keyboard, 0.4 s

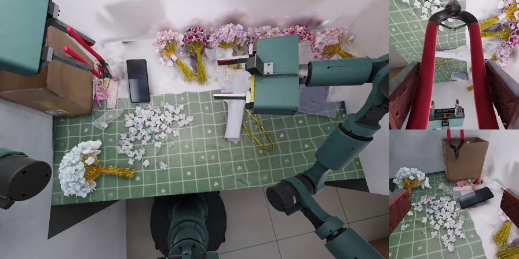R 72 336 182, -93 34 11, 12 0 99, 73. L -207 306 215, 55 83 5, 2 -7 100, 45. Camera 661, 4 98 20, 100 -4 0

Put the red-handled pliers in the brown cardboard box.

R> d56 f1 s6 L> a98 r11 w25 i5 q7 j18 x4
